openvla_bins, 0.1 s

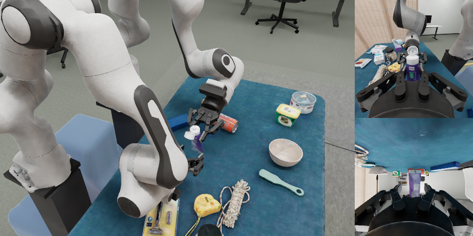R 47 118 945, 51 -32 80, -85 -33 41, 67. L 65 58 947, -48 80 -34, -85 -33 42, 36. Camera 796, 0 -78 -63

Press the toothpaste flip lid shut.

128 128 128 128 129 128 200 128 128 128 128 128 128 0
